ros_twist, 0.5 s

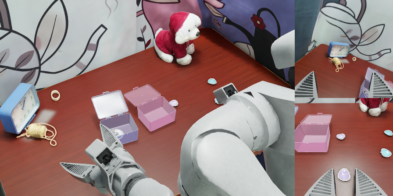R 212 -140 30, 69 -3 -72, -5 -100 0, 44. L 218 257 181, 94 0 -35, 12 -94 33, 119. Base. Camera -455 547 1004, 60 -43 -68, -58 -81 0

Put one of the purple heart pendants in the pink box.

right_twist: {linear: {x: 0.011, y: -0.003, z: -0.015}, angular: {x: -0.01, y: 0.00, z: 0.00}}
right_gripper: {position: 0.045}
left_twist: {linear: {x: 0.000, y: 0.000, z: 0.000}, angular: {x: 0.00, y: 0.00, z: 0.00}}
left_gripper: {position: 0.119}
cmd_vel: {linear: {x: 0.000, y: 0.000}, angular: {z: 0.000}}
